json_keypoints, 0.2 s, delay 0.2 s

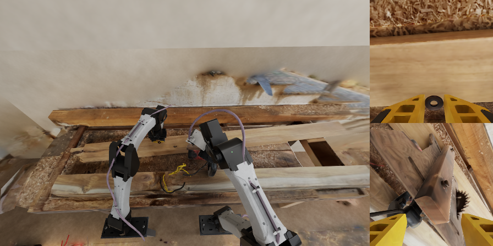R 254 -166 316, 56 -1 -83, 70 -54 48, 52. L 417 89 116, 3 1 -100, 2 -100 -1, 17. Camera -61 -54 871, 63 -1 -78, -3 -100 0
{"right": {"points": [186.8, -164.3, 415.0, 228.9, -146.4, 298.4, 279.3, -185.2, 333.1]}, "left": {"points": [414.0, 88.1, 235.5, 417.7, 70.4, 115.4, 416.8, 107.6, 115.6]}}

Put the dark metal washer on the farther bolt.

{"right": {"points": [173.9, -194.2, 409.5, 224.3, -182.1, 295.5, 278.9, -186.0, 341.9]}, "left": {"points": [414.2, 88.0, 236.4, 418.0, 78.8, 116.4, 417.5, 98.8, 116.5]}}
